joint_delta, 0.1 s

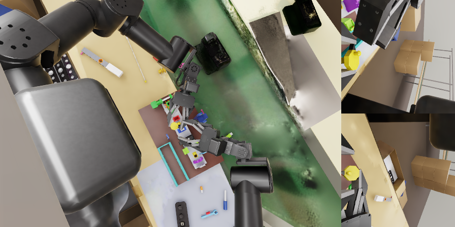R joints -52 -43 88 -87 -32 -33 68, 267 -29 243, -59 72 -37, 69 69 23, 53. L joints -56 34 -101 -77 50 -25 -73, 254 7 205, -69 -68 -23, -72 68 13, 38. Camera 192 -67 973, 8 16 -98, 88 -48 0

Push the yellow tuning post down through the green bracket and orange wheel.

R499499499503500499500501 L498503500494498503503488
